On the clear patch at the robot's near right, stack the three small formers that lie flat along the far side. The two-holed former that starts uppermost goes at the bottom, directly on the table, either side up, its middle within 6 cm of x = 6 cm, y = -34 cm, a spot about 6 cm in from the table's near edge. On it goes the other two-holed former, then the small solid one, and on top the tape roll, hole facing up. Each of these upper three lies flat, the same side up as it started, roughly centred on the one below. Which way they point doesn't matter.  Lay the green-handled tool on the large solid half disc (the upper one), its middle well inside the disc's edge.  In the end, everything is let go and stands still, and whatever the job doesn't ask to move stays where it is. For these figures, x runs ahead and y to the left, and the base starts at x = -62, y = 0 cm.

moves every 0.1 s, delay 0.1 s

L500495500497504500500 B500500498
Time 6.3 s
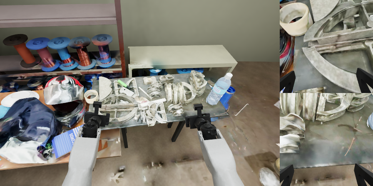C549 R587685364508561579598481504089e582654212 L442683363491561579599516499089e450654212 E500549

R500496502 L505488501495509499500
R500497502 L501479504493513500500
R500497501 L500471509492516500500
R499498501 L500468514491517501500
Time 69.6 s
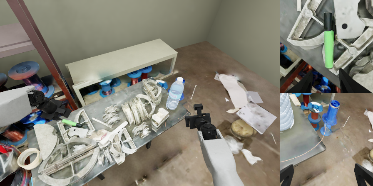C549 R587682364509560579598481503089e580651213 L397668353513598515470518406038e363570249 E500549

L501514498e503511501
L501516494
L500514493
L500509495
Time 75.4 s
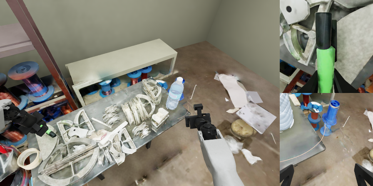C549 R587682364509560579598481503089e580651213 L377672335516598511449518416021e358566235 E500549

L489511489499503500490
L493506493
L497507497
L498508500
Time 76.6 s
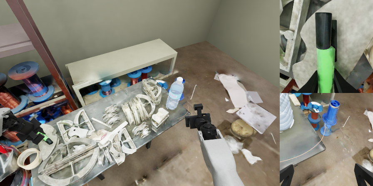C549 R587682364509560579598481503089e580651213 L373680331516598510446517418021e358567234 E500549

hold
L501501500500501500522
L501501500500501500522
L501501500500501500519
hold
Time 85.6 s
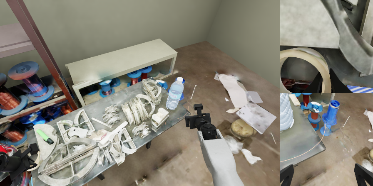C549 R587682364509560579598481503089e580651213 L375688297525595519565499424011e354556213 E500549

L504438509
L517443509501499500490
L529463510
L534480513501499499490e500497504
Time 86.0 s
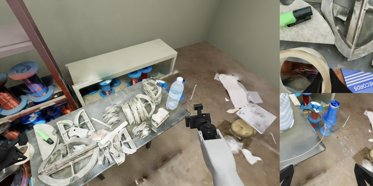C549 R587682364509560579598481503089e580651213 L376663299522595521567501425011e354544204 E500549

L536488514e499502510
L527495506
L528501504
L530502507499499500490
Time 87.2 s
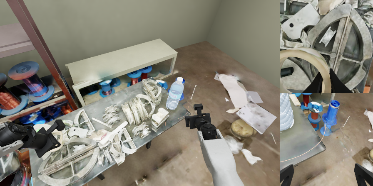C549 R587682364509560579598481503089e580651213 L410659311522595522570501428011e354553215 E500549

L536497516500499499490
L530497514
L532497512
L533498513501499500490
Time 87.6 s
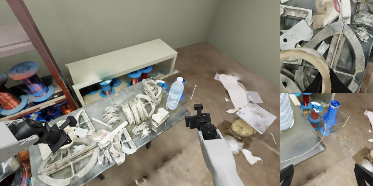C549 R587682364509560579598481503089e580651213 L421659315522595522571500429011e355559222 E500549

L537496515
L531497511
L532497511
L531498513501499499490
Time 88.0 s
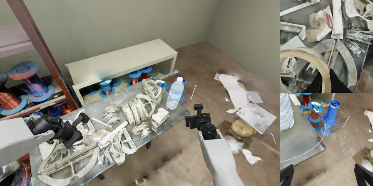C549 R587682364509560579598481503089e580651213 L434659319521595522572500430011e358567230 E500549

L537497516
L531497511
L531498511500500499490
L531497514
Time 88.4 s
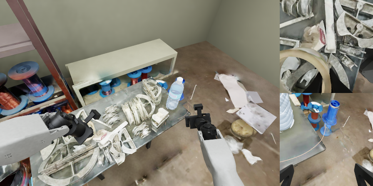C549 R587682364509560579598481503089e580651213 L445658323521595523573500431011e361573238 E500549

L537497515
L532498510500500498490
L531496511
L531497513
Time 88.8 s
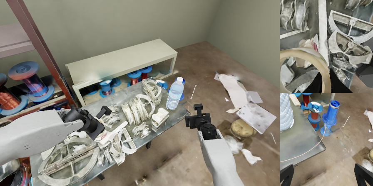C549 R587682364509560579598481503089e580651213 L457658327521595523574500433011e366579247 E500549

L536494519502499499490
L530492516
L531495512e514502528
L532498512500499500490e517500533
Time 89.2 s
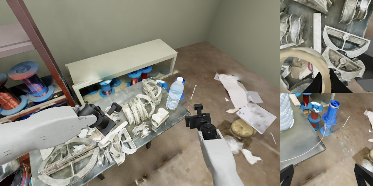C549 R587682364509560579598481503089e580651213 L468658331521595524575500434011e371583257 E500549

L538495519e522502539
L535489519503501498490
L533491515502501498490
L531497513500498499490
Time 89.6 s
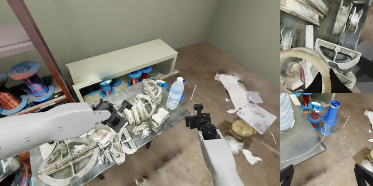C549 R587682364509560579598481503089e580651213 L479657335520595524575501434011e378583268 E500549

L536499516e525498534
L532497510e519491530
L532493513e521491530
L534490521503499499490
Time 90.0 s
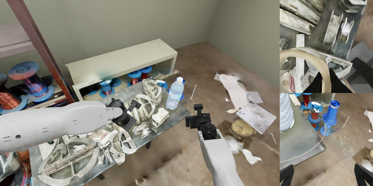C549 R587682364509560579598481503089e580651213 L490659337520596522576499435011e385584277 E500549

L537493521503498499490
L531497510
L532498507e523496523
L533497512500499499490e527494526
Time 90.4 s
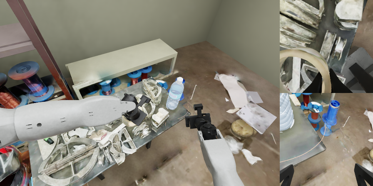C549 R587682364509560579598481503089e580651213 L502658342520595524577500437011e394585286 E500549

L535493520
L531492515
L532495510501500499490
L534497511e529497521
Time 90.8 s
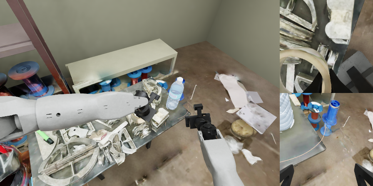C549 R587682364509560579598481503089e581651213 L512657347519595525578501438011e403584294 E500549

L537498516501498499490e534495523
L530493513
L531493510
L533496512501499500490
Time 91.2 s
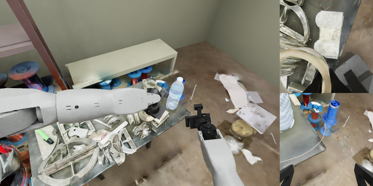C549 R587682364509560579598481503089e581651213 L524657351519595525579500439011e415584301 E500549

L536497517
L532495510501499498490
L528503505
L521513506e521502507
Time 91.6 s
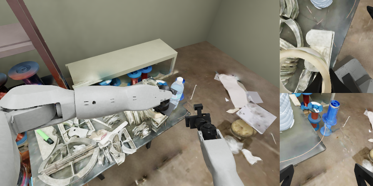C549 R587682364509560579598481503089e581651213 L536657355518595526580501440011e425585305 E500549

L515517509e520503506
L514514506
L513506504
L509506502
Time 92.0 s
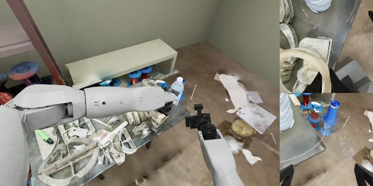C549 R587682364509560579598481503089e581651213 L539663357517595526581501441011e431586307 E500549

L504508501
L501510501
L502509501
L503508500
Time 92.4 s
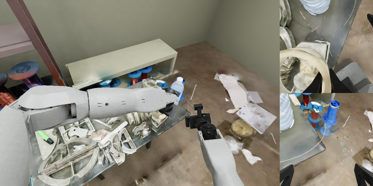C549 R587682364509560579598481503089e581651213 L541665358518595526581501441011e432587307 E500549

L503508499
L503508500
L502506501
L502502500e502507498
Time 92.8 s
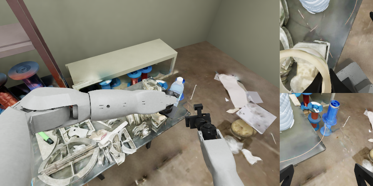C549 R587682364509560579598481503089e581651213 L541668358518595526581501441011e433589306 E500549

L502501500e501507498
L501504499
L501502500
L501502500499499500526
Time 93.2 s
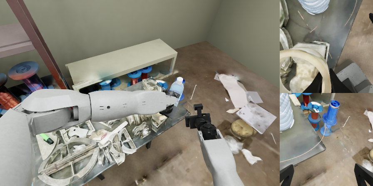C549 R587682364509560579598481503089e581651213 L541668358519595527581501441011e433590306 E500549

L500502500499499500526
L500502500500500500521
L501501499
hold
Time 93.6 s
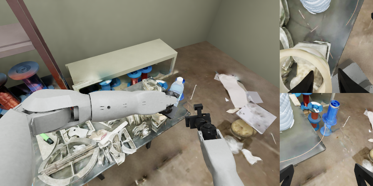C549 R587682364509560579598481503089e581651213 L541668358518595527581501442035e433590306 E500549

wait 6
L498488496
L496475493
L494459488
L487448493
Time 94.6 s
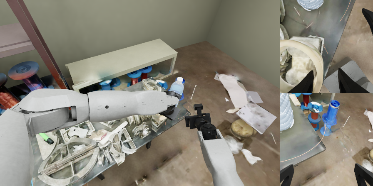C549 R587682364509560579598481503089e581651213 L542666354518595525581500441035e432589306 E500549

L488453496
L490465497
L494483498e493480505
L498495499e497486504
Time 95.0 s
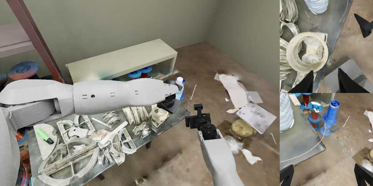C549 R587682364509560579598481503089e581651213 L538647352519595527581501442035e425581307 E500549

hold
L501497504
L500499502
hold
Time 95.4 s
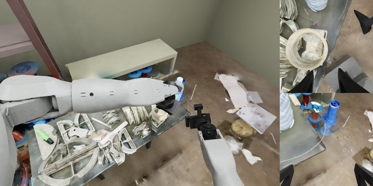C549 R587682364509560579598481503089e581651213 L537647351518595526581501441035e424578308 E500549

hold
hold
hold
hold
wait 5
